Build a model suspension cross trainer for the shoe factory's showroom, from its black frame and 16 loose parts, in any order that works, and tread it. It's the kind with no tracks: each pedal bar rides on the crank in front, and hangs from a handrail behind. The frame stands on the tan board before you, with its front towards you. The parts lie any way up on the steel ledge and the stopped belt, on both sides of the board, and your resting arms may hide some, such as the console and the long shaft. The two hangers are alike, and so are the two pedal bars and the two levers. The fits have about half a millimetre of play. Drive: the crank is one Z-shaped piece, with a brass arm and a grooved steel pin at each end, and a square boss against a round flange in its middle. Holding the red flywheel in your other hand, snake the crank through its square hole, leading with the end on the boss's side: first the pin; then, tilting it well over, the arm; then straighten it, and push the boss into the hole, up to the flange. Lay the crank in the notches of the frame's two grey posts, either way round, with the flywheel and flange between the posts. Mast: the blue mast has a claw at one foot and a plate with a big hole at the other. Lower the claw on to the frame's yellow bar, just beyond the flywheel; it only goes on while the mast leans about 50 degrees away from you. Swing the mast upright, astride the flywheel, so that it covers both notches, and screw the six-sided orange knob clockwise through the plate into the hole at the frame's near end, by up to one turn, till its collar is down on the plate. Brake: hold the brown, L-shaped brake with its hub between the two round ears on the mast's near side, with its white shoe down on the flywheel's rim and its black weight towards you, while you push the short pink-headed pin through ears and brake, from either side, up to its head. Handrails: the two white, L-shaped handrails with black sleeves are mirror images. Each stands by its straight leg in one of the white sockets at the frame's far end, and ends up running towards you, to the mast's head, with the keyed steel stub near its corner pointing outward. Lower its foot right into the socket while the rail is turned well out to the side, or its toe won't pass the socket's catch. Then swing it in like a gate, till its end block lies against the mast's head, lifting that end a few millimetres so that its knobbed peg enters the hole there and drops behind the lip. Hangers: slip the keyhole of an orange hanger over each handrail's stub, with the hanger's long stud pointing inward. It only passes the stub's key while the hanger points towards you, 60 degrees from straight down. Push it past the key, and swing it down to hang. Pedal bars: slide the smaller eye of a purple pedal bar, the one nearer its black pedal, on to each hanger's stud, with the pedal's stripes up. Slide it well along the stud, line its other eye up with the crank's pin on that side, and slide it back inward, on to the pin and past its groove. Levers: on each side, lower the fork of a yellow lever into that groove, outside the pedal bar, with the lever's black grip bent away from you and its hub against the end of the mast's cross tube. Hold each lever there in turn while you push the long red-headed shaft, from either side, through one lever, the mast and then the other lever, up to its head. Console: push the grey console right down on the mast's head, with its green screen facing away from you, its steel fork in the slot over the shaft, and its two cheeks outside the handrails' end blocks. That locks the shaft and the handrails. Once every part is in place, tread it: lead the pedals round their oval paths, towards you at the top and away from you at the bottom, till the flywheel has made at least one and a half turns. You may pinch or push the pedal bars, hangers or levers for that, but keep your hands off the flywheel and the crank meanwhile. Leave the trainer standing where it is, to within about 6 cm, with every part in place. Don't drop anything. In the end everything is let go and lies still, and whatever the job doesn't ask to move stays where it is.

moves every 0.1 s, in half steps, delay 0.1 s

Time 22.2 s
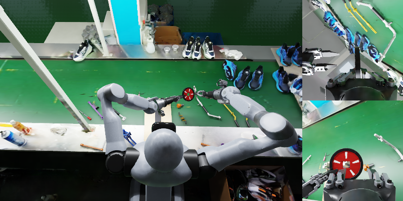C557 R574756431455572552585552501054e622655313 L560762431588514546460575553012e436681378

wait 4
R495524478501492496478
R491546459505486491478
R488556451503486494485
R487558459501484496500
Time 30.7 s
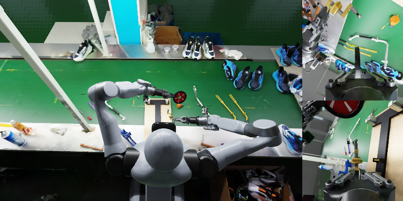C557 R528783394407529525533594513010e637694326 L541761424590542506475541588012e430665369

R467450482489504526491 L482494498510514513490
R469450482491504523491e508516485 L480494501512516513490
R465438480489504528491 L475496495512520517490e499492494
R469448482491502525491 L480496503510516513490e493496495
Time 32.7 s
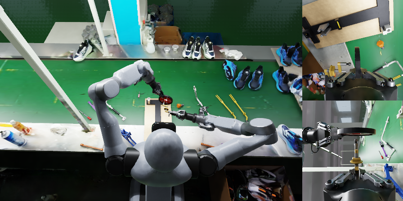C557 R519760398404496529495600496010e636698330 L514759420552583482527504596012e435656364

L500500498502506504490
hold
hold
hold
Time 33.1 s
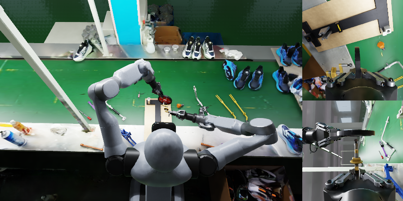C557 R519760398404496529495600496010e636698330 L513758419550584481530503595012e435656363

hold
R501500508500502500491
R502500518498506500491
R505500524
R507502523 Le482512504
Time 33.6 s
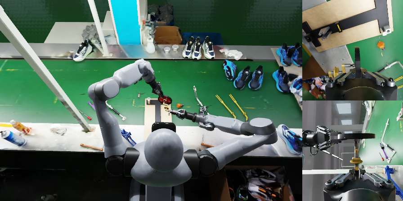C557 R520760401405496531494600495010e636697331 L513758419550585481531503595012e434656364

R509502525 Le478514505
R509502525
R505502520502506498491 L500500498498494498490
R498502512502510498491 L498502498498488500490
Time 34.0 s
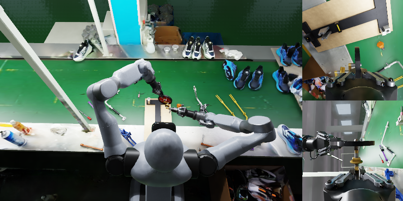C557 R521760406405497532495600495010e635697332 L514758420550585482530503595012e432657364

R492500501500514500491 L498500496500484500490
R492500497500516500491e515518472 L499500494500484500490e474496487
R491500495498514500491e516522470 L497500492498484500490e472498489
R490498497498514502491 L501500492498484498490
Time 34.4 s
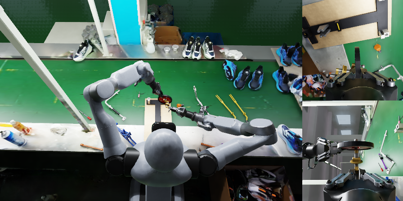C557 R521760408409497542496600497010e636699329 L513758420551585488519503598012e429656362

R488496498500516502491 L501498492500484500490
R489500495500516500491 L499500492500484500490
R489500495498514500491 L499500492500486500490
R490500497498514500491e510524481 L497502492498484500490
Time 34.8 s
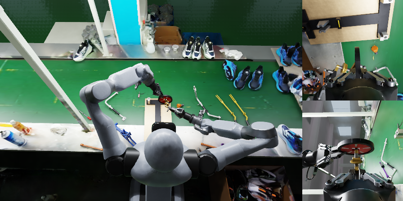C557 R520760408415497553495600497010e638702326 L514758419553585494507503600012e426654359

R488500498500516500491e510528481 L499500494498484500490
R488496498500516500491 L499500494500484500490
R485498496498514500491 L499500494500484500490
R486498498500514500491 L499500492498484500490
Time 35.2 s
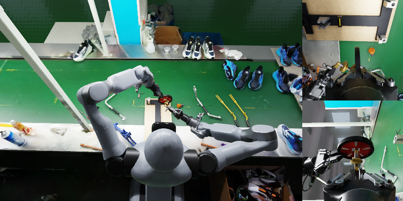C557 R519760409422497563495600498010e639706325 L514758419553585500495503600012e424653357

R483500496500512500491e501524504 L499502492498486500490
R481498496500510502491e500530500 L499500494500490500490
R486498500500508502491 L499500494500492500490
R486500502498506500491 L499500496500492500490
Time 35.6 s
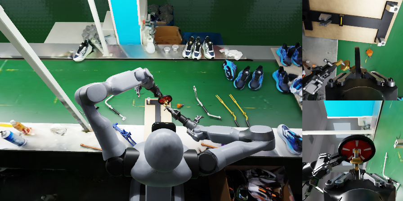C557 R517760410428497570494600499010e639709326 L515759418553585505486503599012e422652355

R488500503 L499500496
R488500502e500518500 L499498496
R490500503e502520498
R493500505
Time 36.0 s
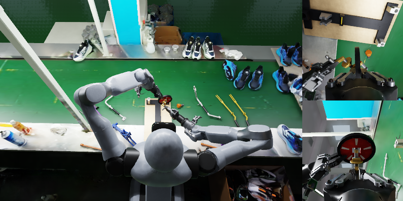C557 R515760411430498571494600498010e638711328 L515758418552585507483503598012e422651354

R495502507 L500500498500502500490
R495502507500496500491 L500500500500504500490
R497500506500492500491 L500500502500508500490
R499500506502490498491 L501502504500510500490
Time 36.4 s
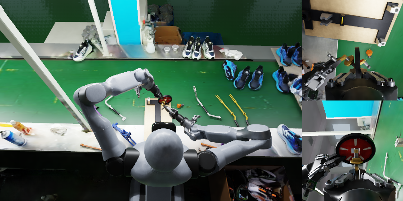C557 R513760412428497570494600497010e638712328 L514758418553585505485503599012e422651354

R503498506502488498491e504502487 L500504502500512500490
R507500507502486500491e506502485 L498504502500514500490
R509500507502486500491 L499504506500516500490
R511502507500486498491 L499504506498516500490
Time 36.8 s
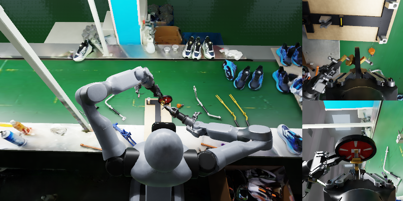C557 R513760412422497563494600497010e638712327 L514758418553585501494503600012e423652356

R511498507502484500491 L499504506498514500490
R511500509502484500491 L499504506500514500490
R511502509502486498491 L499504506500516500490
R511498507502486498491 L501504504500516500490
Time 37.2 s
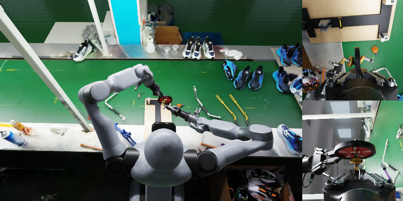C557 R514760413415497552494600496010e638711327 L514758418553585493507503600012e425654359

R511498507502484500491 L501502506500516500490
R511498509502484500491 L501502504500516500490
R509500511502486498491 L501504506500516500490
R509500509502486500491 L501504504500516500490e505522520
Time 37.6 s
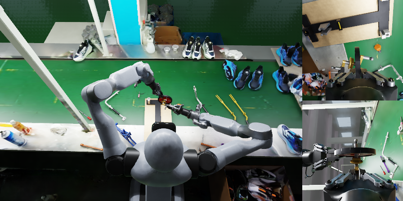C557 R515760413409497542494600495010e637710329 L514758419552585487519503598012e427656362

R507500507502484500491 L501504506500516500490e503522520
R509502509502484498491 L502502504500516498490
R507500509502492498491 L503502506500508500490
R505498507 L502502502
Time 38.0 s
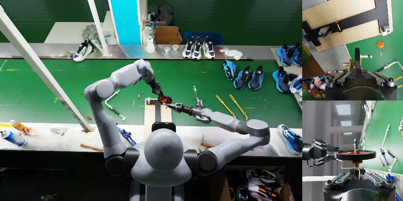C557 R516760414405497531495600495010e636710333 L513758419550584482530503595012e428659365

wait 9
R502500502
R504500503500496498491
R505500505
R503500512
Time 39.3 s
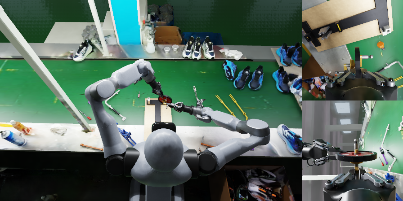C557 R517760415405498530496600495010e636709333 L514758419550585481530503595012e429660365

R501500508
R501500510
R503498510
R503498512
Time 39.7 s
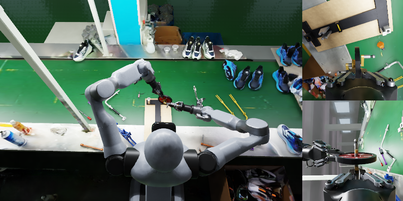C557 R517760416404498529496600495010e635709334 L513758419550585481530503595012e429660365

R503498512
R503500512
R505500509
R503500508
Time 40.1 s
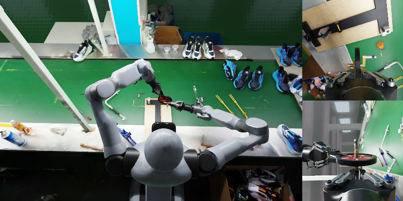C557 R517760417404498529496600495010e635709335 L513758420550585482530503595012e429660365

R502500504e497492506
R502500504
hold
hold
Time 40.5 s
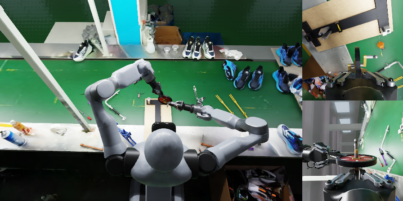C557 R518760417404498529496600495010e634708336 L513758419550585481530503595012e429660365

hold
R501498504
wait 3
R500500502500500502514
R500500502500500502513
R500500500500500500510
R500504498
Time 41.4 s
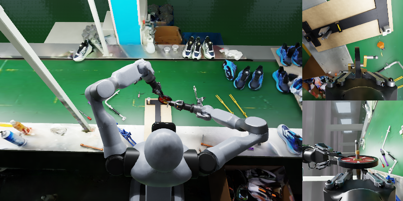C557 R518759418404497529495600496019e634708336 L514758419550585481530503595012e429660365

R500504498
R500504498
R500504498
R519504492
R538504485
R531502492
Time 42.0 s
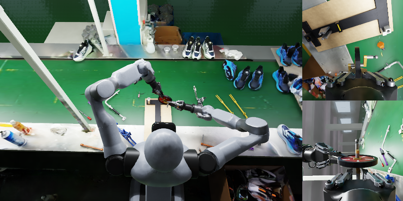C557 R520759417404497529495600495021e635708335 L513758419550585481530503595012e429660365

R526504495
R527502491
R533504492
R525502493
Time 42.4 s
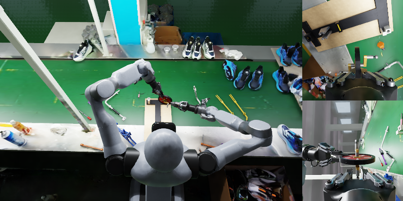C557 R526759415404497529495600495021e637708331 L513758419550585481530503595012e429660365

R520502495e501484496
R516502496e498482500
R515506494
R515504494
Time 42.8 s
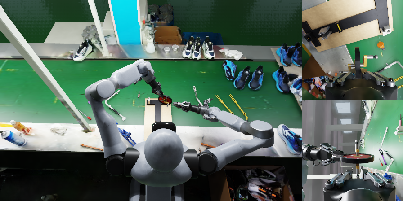C557 R530759414404497529495600495021e637706329 L513758419550585481530503595012e429660365

R515504494
R512504497
R506504497e499488504
R502502498e497488504
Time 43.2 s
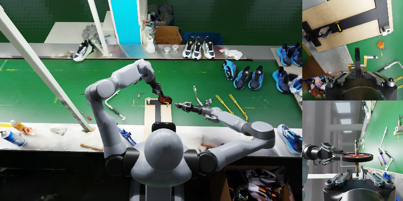C557 R532759414404497529495600495021e638706328 L513758419550585481530503595012e429660365

hold
hold
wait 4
R527510507506498485500 L496510484502516502490
R552518516511494472500 L492520469506532503490
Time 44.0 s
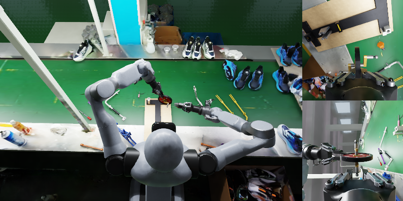C557 R533760413404499529498600496021e638704328 L513759419549585481532503595012e429660365

R568516528512494468500 L495524460507538505490
R568520528512492466500e494464503 L497522458507538505490
R568518528512492466500e486446516 L497522458506536503490
R568518528512494466500 L494522456504536503490
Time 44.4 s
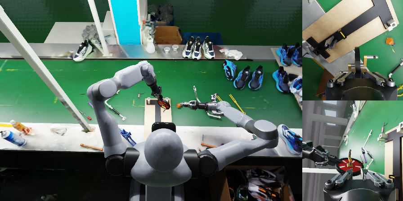C557 R543764416404516524517598503021e638700326 L511763413541587474554499584012e431660366

R568520524512494466500 L494522456505538505490
R568520524512492466500e480452519 L497524458507538505490
R568518524512492466500e476452521 L496524456507538505490e505504505
R570518525512492466500 L494522456507536505490e502506504
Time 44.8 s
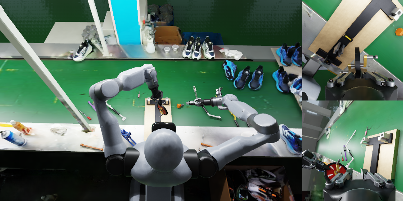C557 R555769420409537520540591513021e634690330 L508767406530590469575498567012e434660366

R570520523510492468500 L498520456504536503490
R566518526512494468500 L497522458504538503490
R566518524512494466500e469452522 L496522456507538505490
R566516524512492466500e459444529 L494524456507536505490
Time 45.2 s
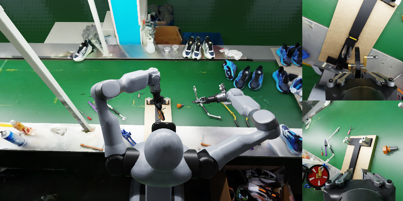C557 R570774425421558519561575525021e631683332 L506772399516593467591498541012e435660367

R542510513505494479500 L494520456507538505490e489518509
R519504504 L495520458507538505490e484526514
R506504499e478478517 L500522452504538501490
Re471472524 L498524454504536503490
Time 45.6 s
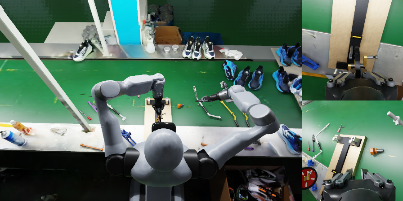C557 R576776427427566519568567530021e626676336 L504777392504595470599501514012e434662368

R506502499 L500516470502522502490
R504500499 L502520484500508500490e486532516
Re478482517 L499526496e480542521
Re471476522 L501528490498502500490
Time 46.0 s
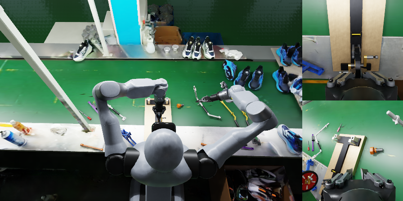C557 R576776427427566519568567530021e622673339 L503781389498596472600502501012e434665370

R504504499 L503520492
R504502499 L503518494
L501518494e493522511
Re476484517 L499518494e491524511
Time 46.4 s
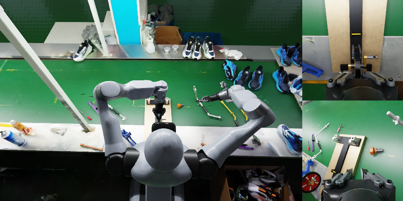C557 R576776427428566519569566530021e618670342 L503785388498596472600502501012e433668372

Re471482522 L501516494498502498490
R506504499 L501512496
R504502499 L501506496
hold
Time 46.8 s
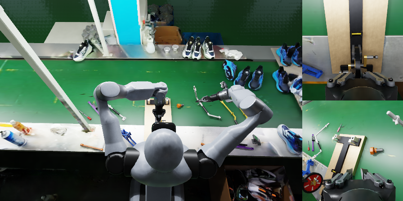C557 R576776427428566519569567529021e615668344 L503788387498596472600502500012e433672374

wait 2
L502506498
L504510498496500501490
L502520498
L500530500
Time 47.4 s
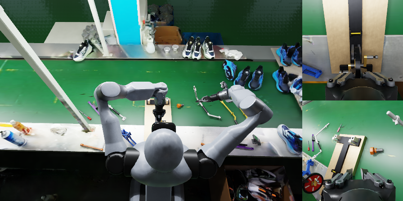C557 R576776427428566519569567529021e615668344 L504789387498596470600502500012e433673374

L500532500
L502532500
L502532500
L500532498e497526510
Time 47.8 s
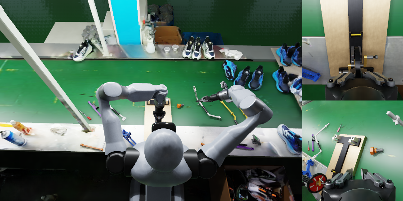C557 R576776427428566519569567529021e615668344 L504795387498595470600502500012e434676376

L500522498e495522509
L502512498
L500508502
L500510502
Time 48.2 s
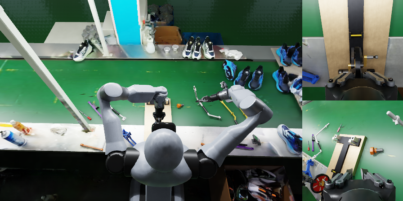C557 R576776427428566519569567529021e615668344 L504800387498595470600502499012e434680377

L502510500
L500510500
L500508500
L500506500
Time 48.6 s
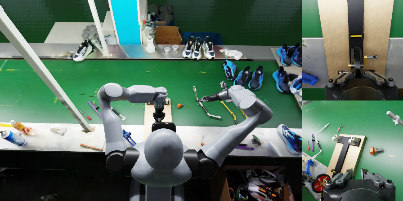C557 R576776427428566519569567529021e615668344 L504801387498595470600502500012e434681378

L500506500
L500506500
L500508500
L502510500
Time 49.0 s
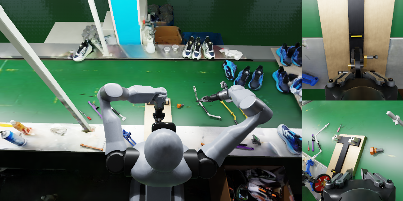C557 R576776427428566519569567529021e615668344 L503802387498595470600502500012e434681378

L502512500
L500510500
L500510500
L502510500
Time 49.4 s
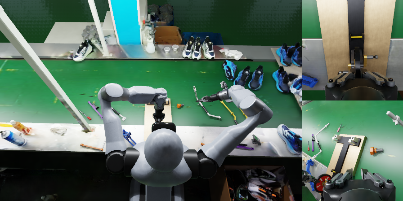C557 R576776427428566519569566529021e615668344 L504804387498595470600502500012e435682379

L502508500
L500504500
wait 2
L500502500500500500514
L500502500500500500513
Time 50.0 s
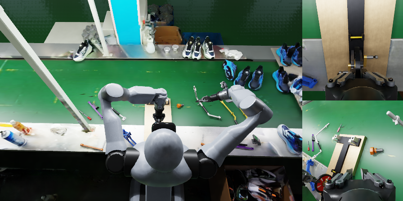C557 R576776427428566519569566529021e615668344 L504805387498595470600502500012e435683379

L500502498500500500511
hold
hold
hold
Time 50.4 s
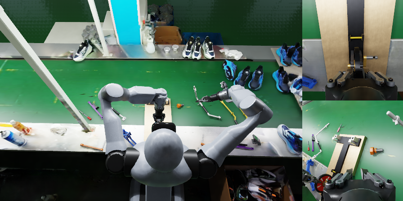C557 R576776427428566519569566529021e615668344 L504805387498595470600502500024e435683379

hold
L498488502
L499474508
L500446518
L501428526
L503452522
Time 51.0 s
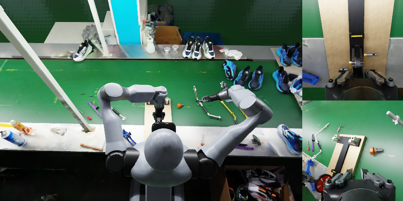C557 R576776427428566519569566529021e615668344 L503799388497595469600502499024e434680378

L502484512
hold
hold
R500496500503498492517 L472486502500492502532
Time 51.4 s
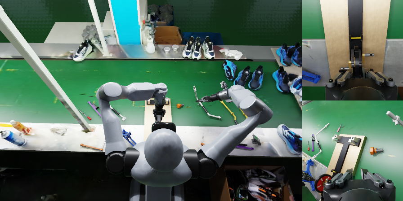C557 R576776427428566519569566529021e615667344 L504795390498595470600502500024e433678376

R500492500506494481517 L444476503502484504532
R493488495505490477512 L430470505504480503522
R493492495502494486500e465466507 L458480499502488502507
R495494495502494488500e461466507 L455484498502488502500e474468473
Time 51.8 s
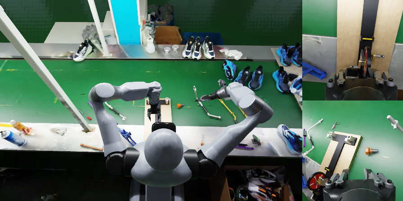C557 R576774428436574519575556534038e611662343 L494791391499596471599504510054e425674372

R499496492502494482500 L441482495502484504500e467460464
R495492495503492477500 L426478501503480506500
R495494493502494486500 L455486498502488502500
R495496493502494486500 L455492496502488502500
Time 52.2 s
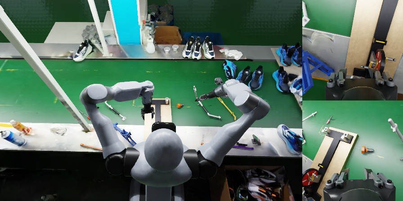C557 R576773427445581519580545539038e603655343 L482788390501596473598505521055e417668366

R499496492503492479500e455466498 L441492493502482502500e461476461
R491488495505490479500e447460497 L427490495504478501500e454472451
R495494495502494488500 L455492496502486502500
R497498492502496488500 L455500492502486502500
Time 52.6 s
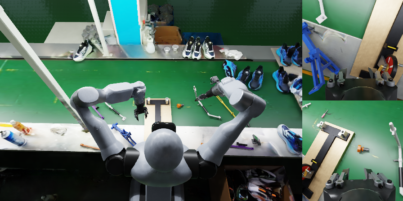C557 R576772427455587519583533544038e596648342 L471786389503597475594506533055e408665358

R499496494506494481500 L440504489502482502500
R493490493507490479500 L428504487502478502500
R493494493504492487500 L457502491502486502500e478484467
R493496493502492488500e469482494 L460508489502486500500e482486468
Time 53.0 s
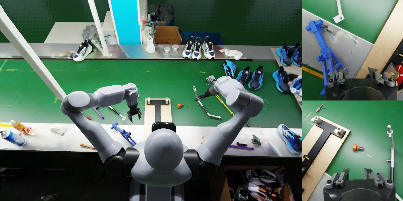C557 R576771427465591522585521549038e590644340 L459787387505597477589506545055e399665351

R497494494506492481500e465478490 L444514485504480499500
R495490495507490477500 L431520481502476500500
R493496493502494488500 L460512487500486500500
R491496495502492488500 L464518488502486500500e485496474
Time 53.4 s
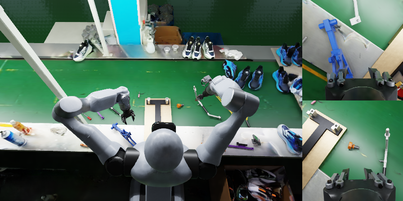C557 R576769427476594524584508554038e584640338 L449790383508597479582506556055e392666343

R497494494506490481500e494486481 L452528484504480499500e477498463
R491490495507488479500e495484474 L438536476502478500500
R489494493505494489500 L464522484502486500500
R493496493505494489500 L470524486502486498500
